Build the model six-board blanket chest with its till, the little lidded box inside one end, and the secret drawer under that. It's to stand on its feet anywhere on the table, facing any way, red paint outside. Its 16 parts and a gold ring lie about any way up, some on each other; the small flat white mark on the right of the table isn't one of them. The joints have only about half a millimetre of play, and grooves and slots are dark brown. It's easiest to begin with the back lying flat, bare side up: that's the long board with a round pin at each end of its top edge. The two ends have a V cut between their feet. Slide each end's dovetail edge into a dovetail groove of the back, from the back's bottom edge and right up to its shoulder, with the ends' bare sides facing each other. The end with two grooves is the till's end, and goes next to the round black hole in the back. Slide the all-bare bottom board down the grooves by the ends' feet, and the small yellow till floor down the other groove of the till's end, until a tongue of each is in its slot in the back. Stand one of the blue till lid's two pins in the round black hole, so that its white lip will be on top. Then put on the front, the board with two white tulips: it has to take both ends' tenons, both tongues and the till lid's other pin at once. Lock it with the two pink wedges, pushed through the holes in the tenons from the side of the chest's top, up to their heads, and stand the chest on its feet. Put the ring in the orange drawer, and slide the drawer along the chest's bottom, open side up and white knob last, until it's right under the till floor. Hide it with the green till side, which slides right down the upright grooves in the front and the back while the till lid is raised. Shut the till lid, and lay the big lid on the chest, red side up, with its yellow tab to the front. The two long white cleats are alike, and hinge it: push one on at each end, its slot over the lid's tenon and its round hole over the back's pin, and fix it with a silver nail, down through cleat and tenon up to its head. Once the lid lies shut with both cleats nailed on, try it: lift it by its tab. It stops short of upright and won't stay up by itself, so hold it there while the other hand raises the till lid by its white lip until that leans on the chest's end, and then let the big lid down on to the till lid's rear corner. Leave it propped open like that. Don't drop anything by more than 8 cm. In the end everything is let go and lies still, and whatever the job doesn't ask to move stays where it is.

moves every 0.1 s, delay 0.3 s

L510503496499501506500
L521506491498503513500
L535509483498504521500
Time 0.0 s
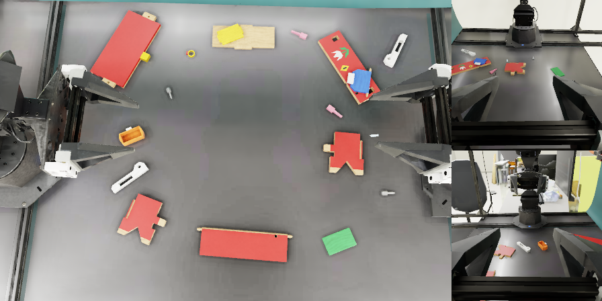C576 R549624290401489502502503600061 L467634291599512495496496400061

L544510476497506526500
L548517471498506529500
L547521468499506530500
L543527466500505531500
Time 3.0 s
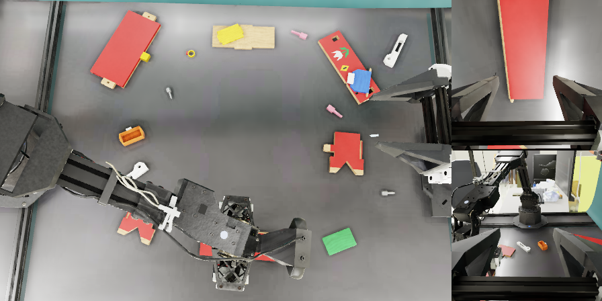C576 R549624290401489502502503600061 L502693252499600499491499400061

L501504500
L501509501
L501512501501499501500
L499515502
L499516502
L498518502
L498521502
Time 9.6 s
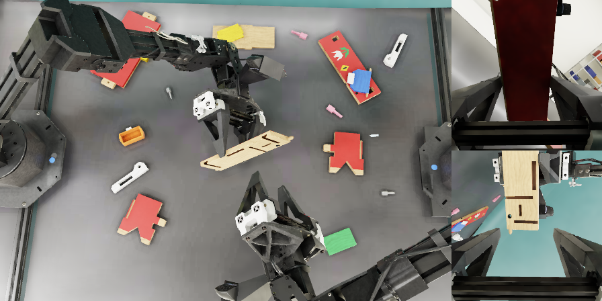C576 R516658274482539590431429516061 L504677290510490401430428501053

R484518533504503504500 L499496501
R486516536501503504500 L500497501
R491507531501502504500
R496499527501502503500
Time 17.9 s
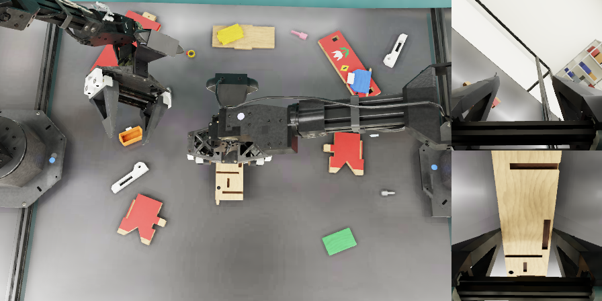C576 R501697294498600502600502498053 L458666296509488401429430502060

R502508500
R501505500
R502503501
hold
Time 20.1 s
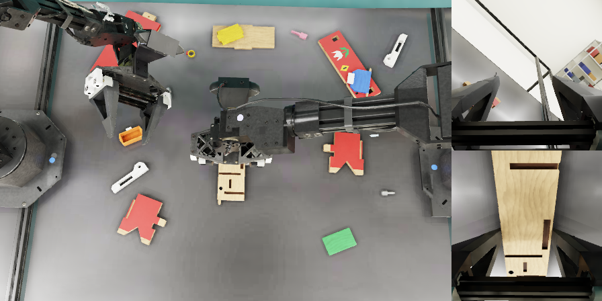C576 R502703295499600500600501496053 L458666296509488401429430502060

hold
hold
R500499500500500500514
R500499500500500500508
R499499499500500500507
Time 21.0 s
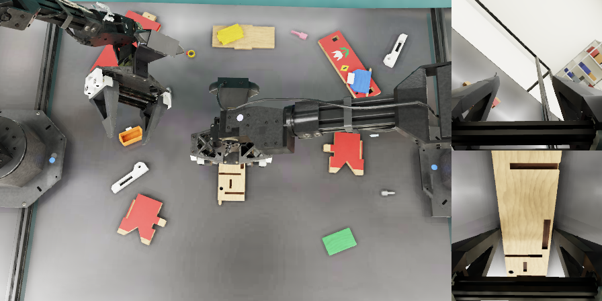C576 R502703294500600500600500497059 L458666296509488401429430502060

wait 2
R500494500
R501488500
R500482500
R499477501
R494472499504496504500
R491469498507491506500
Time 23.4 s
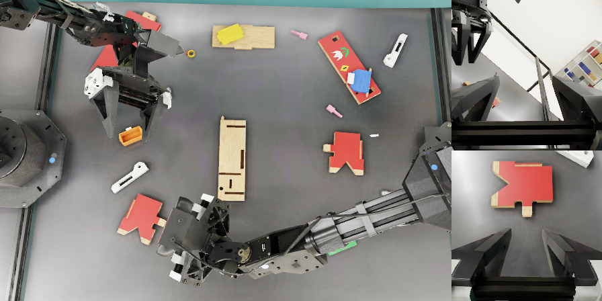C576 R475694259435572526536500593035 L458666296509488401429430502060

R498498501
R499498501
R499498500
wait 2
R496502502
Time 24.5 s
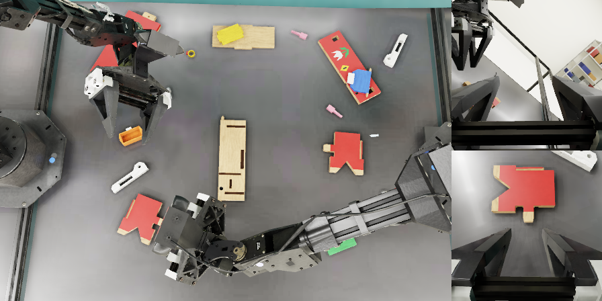C576 R472695260434571525537501593035 L458666296509488401429430502060

R495506501
R495507502
R496505502
R498502501
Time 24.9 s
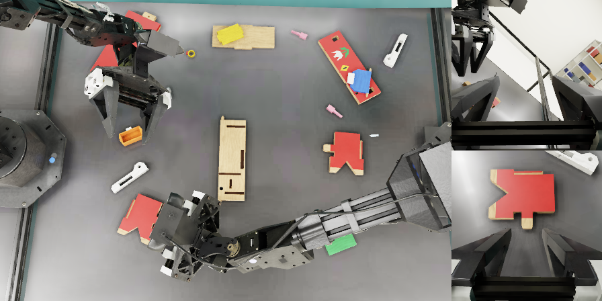C576 R470697261434571525537501593035 L458666296509488401429430502060

hold
hold
hold
hold
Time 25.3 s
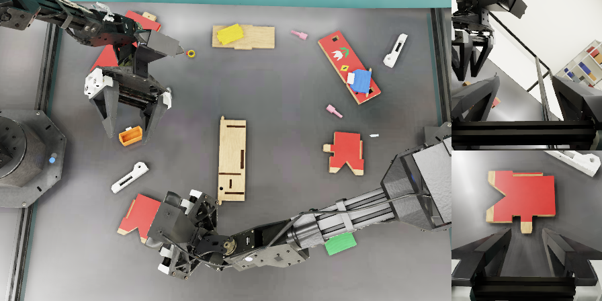C576 R469698262434571525537501593035 L458666296509488401429430502060

hold
hold
hold
R499502500501500501500
R497504500
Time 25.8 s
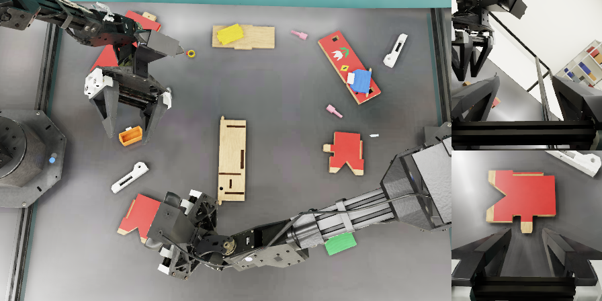C576 R469698261434571525537501593035 L458666296509488401429430502060

R496505501
R495505501
R495505502
R496504503
R495504504
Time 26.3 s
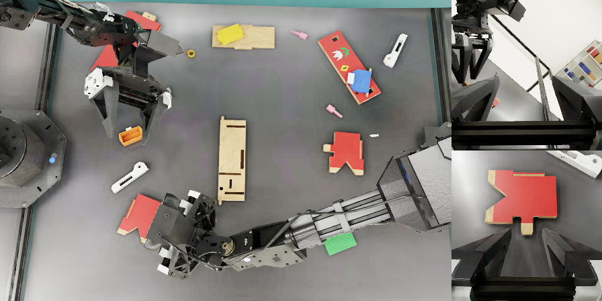C576 R468699261434571526536500593035 L458666296509488401429430502060

R494504503
R496504503
R498502501
R499501501
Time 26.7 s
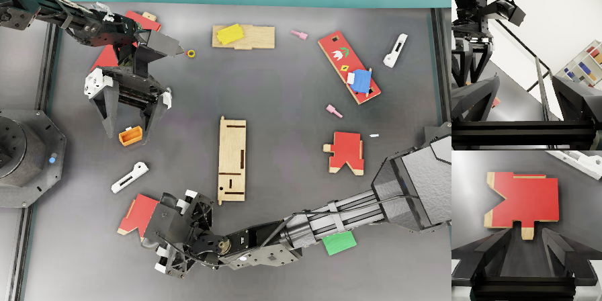C576 R466701262434570526536500593035 L458666296509488401429430502060

R500501501
hold
R501501501500500500465
R501501501500500500465
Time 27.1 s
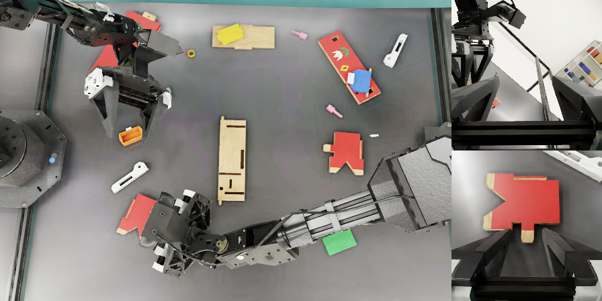C576 R465702262434570526536500593035 L458666296509488401429430502060

R501502501500501500479
R501502501501500499487
R501500499500500500487
R501501499500500500487
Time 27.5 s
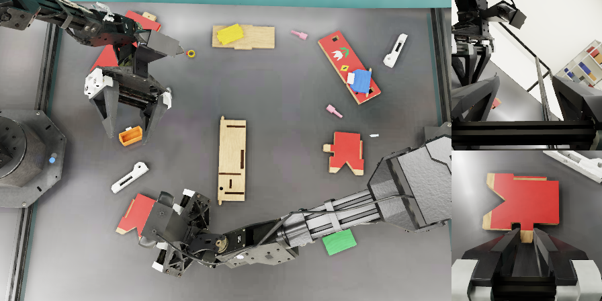C576 R465701262433570526536500593013 L458666296509488401429430502060

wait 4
R503490500502499499490
R504480502504499498490
R511469505510496495490
R515458505514493493490
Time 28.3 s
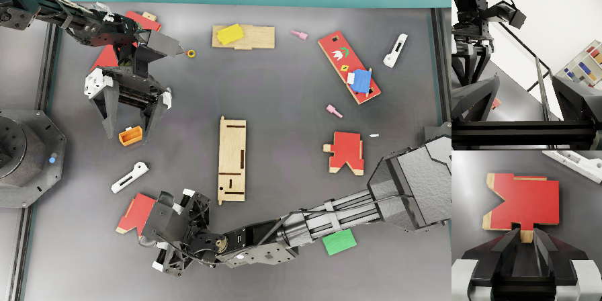C576 R465701263434570526536500593013 L458666296509488401429430502060

R526441506521488489490 L506509493510499502464
R536432506526485484490 L512518487520499505464
R547428507528482479490 L522527483535496506477
R554428508528480475490 L529532482546493506495
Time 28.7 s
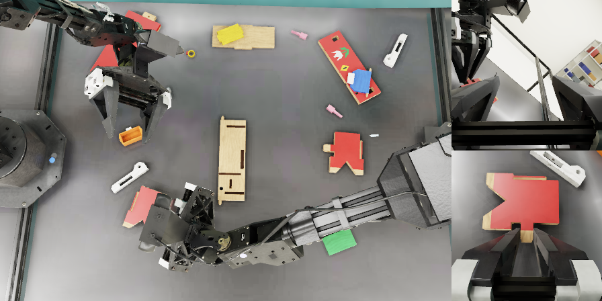C576 R470695267439572533529482594013 L458667296510490401429429500054

R560437509526478471490 L538528493551486503500
R563445509525477467490 L543523503551481499500
R558468506523475464490 L544521513547476498500
R551487504521474461490 L542521517543473499500
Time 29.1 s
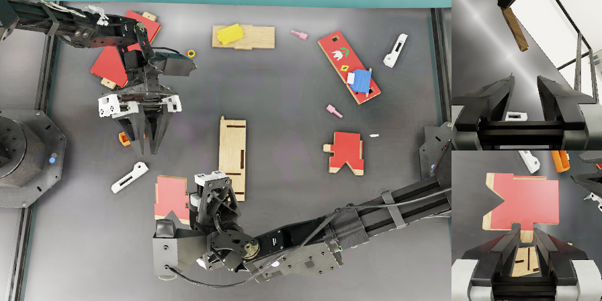C576 R486674271452574547495444583013 L466677291516532407438430465025

R541509502519474459490 L539519520537470497500
R533522501518474459490 L538514520534469494500
R529531500516474457490 L539499520529469486500
R528538500515474455490 L541485517526471479500
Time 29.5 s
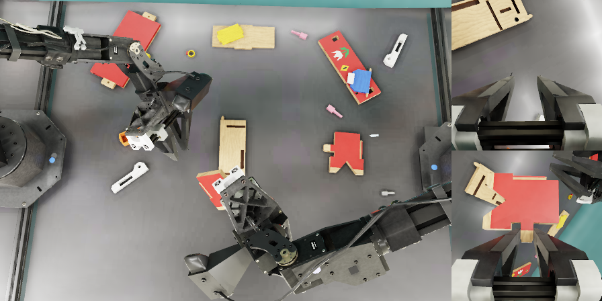C576 R506665274472577557442439554013 L479687295536576446458461418025

R524534500512477460490 L540466509520473470500
R520530499509480465490 L540451502516476463500
R509525498505488478490 L532446489509481459500
R500522498503494488490 L525446477505488457500
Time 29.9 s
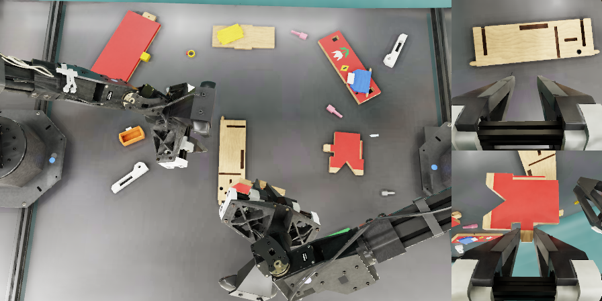C576 R515674276492575566405474519013 L491690301559581491491496400025

R497513498501498495490 L508479462503500468500
R497506497 L493515453501508481500
R497501498 L483539455500512493500
R498500498 L478544459500513499500
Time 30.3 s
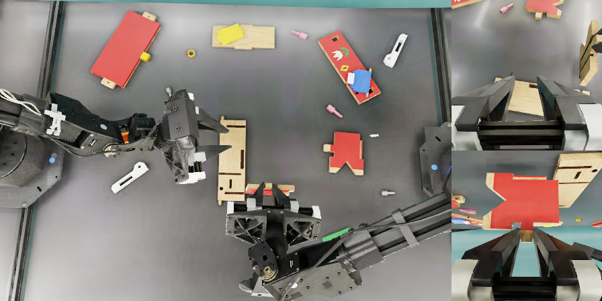C576 R519682276502571570400498505013 L501676297586548515516503401025

R498500498 L479539467500513501500
L482535470499512502500
L493524482499507500500
L503516489499504499500
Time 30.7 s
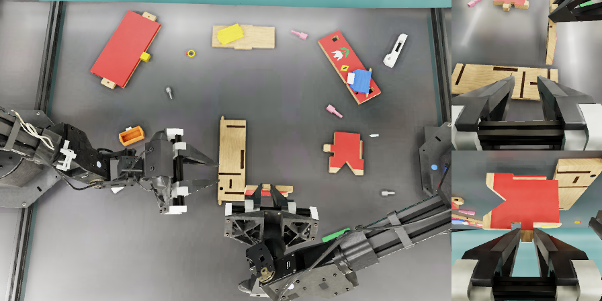C576 R518683276502571570400499504013 L494689284591542505505501400025

L506506494499502498500
L507498495499501497500
L506495496500501497500
L505494497499501497500
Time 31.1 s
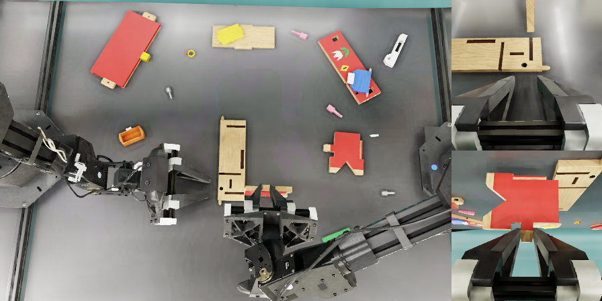C576 R518683276502571570400499504013 L490699279589545498498501400025

L506494497499501497500
L505494496499501497500
L504496497
L503497498
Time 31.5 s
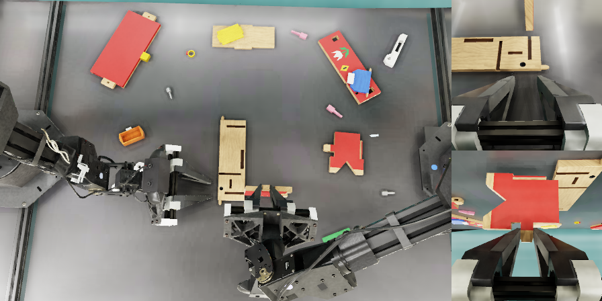C576 R518683276502571570400499504013 L491699279589545498497501400025

hold
hold
hold
hold
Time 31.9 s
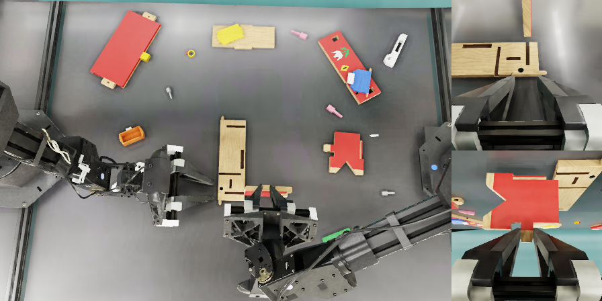C576 R518683276502571570400499504013 L492698278590543497497500400025

R499503500501499499490 L501501500
R497505499502499499490 L503503500
R497507499503499498490 L504505499
R496505499 L505505500
R494504499 L505505499
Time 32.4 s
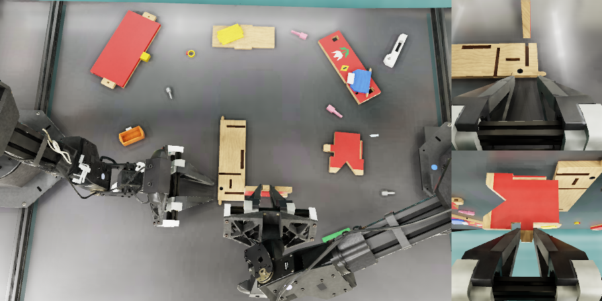C576 R518684276502571570400500504013 L492698278590543497497500400025

R496502500 L503504500
R498501500 L504504500
L505503500
L503503500
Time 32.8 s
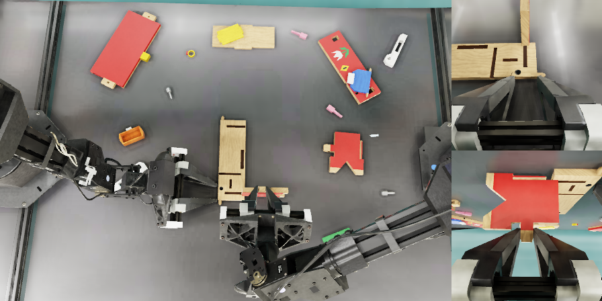C576 R516686275503570572400501503013 L494700277590543497496500400025

L502501501
L500501502
hold
hold
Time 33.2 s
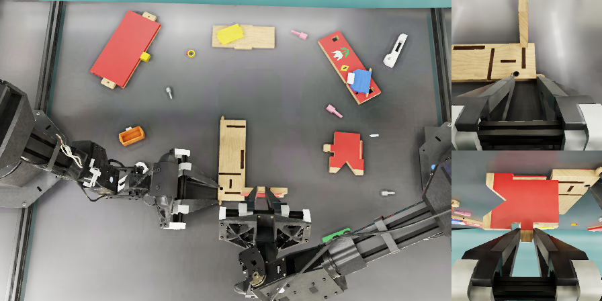C576 R516686275503569572400501503013 L495701277590543496496500400025

L500500502
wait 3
R497500500
R494500500
R493500501
R493500502499500501490
R492500502
R492499501499500502490
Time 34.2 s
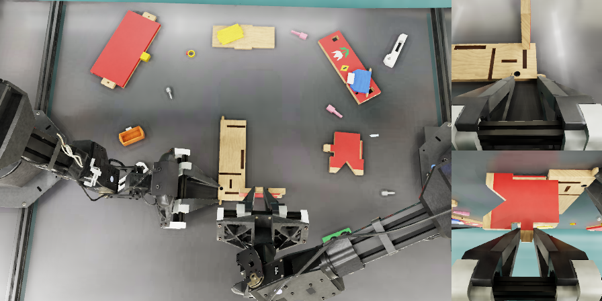C576 R515686275503569572400501503013 L495701277590543497496500400025

R489500502499501503490
R487500502499500504490
R500500500500500500490
R500500500
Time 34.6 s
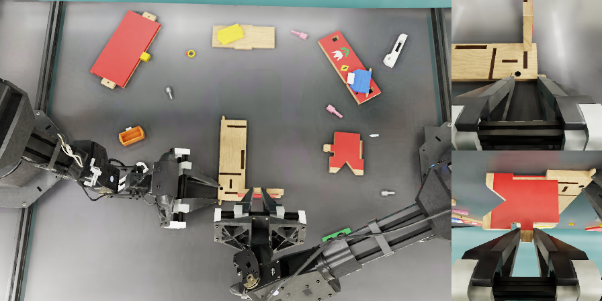C576 R514686275503569572400502503013 L495701277590543497497500400025

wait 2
R504501502499501502490
R508501503498501504490
R510501504498501504490
R512494502498501502490
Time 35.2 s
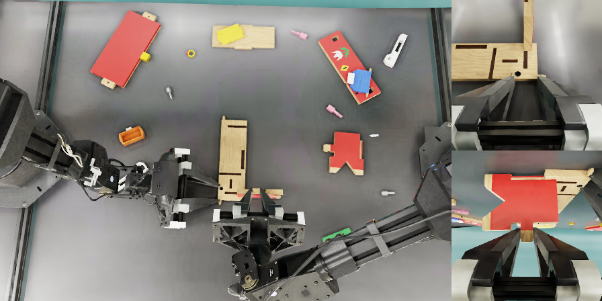C576 R514686275504569573400502503013 L495701277590543497497500400025

R515489502
R511490501
R506491500
R504493500
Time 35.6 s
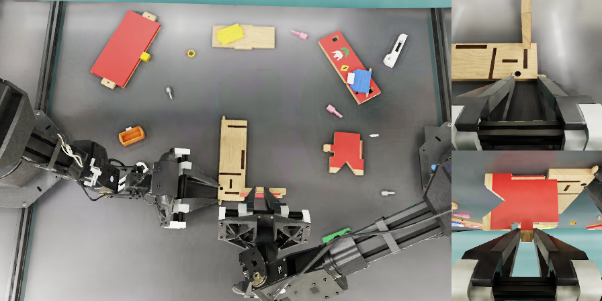C576 R516686275502570572400498504013 L495701277590543497497500400025

R503493499
R503493499
R502494499
R502497499
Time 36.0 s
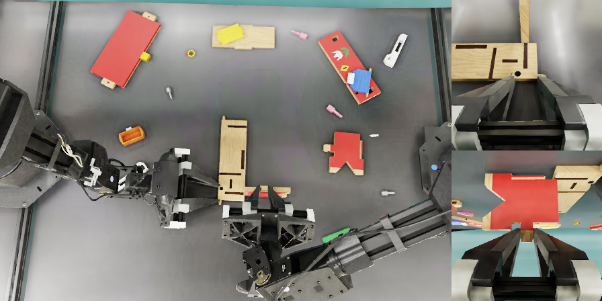C576 R517685276502570571400499504013 L495701277590543497497500400025

hold
hold
hold
hold
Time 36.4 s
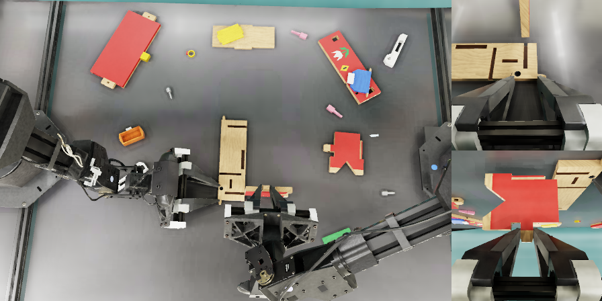C576 R518683276502570571400498504013 L495701277590543497497500400025

R498503500
R496505500 L501499500501501499500
R494507500 L501499500
R492508501 L500500501
R490509501
R492508502 L499501502
R494507503
R495506503
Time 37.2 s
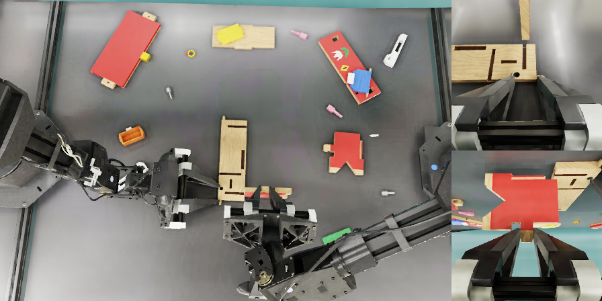C576 R517684275501571571400498504013 L495701277591542496496500400025

R495506502 L499502501
R495506503 L499502501
R497504503
R498502502
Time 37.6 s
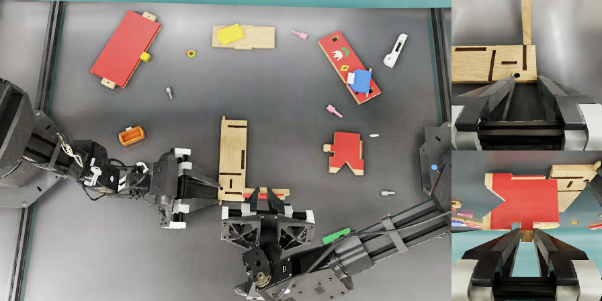C576 R516685275501571571400498504013 L495701277591542496496500400025

hold
hold
hold
hold
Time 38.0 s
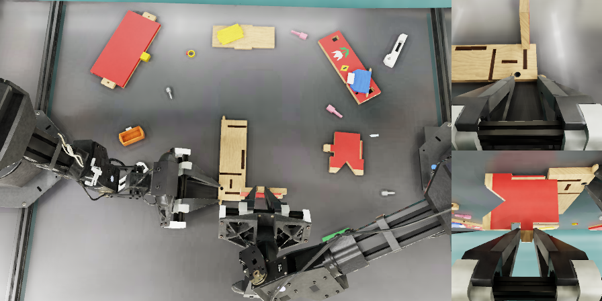C576 R515686275502570571400498505013 L495701277591542496496500400025

R498500501
R495500501
R494501501501500501490
R493501501
R492500501
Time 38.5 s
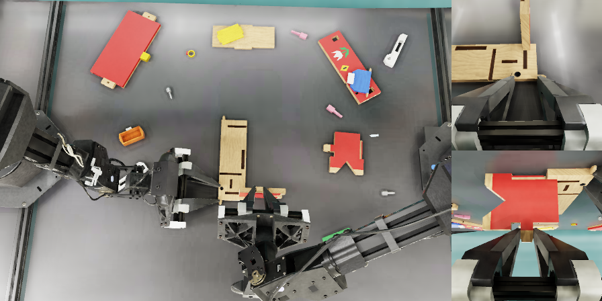C576 R515686275502570571400498504013 L495701277591542496496500400025

R493500501
R494501501500500501490
R493500500
R493500501
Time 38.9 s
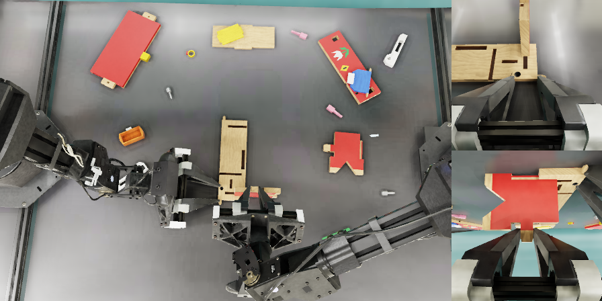C576 R512686276501570572400497504013 L495701277591542496496500400025

R492500500
R492500500
R493500500
R493500500
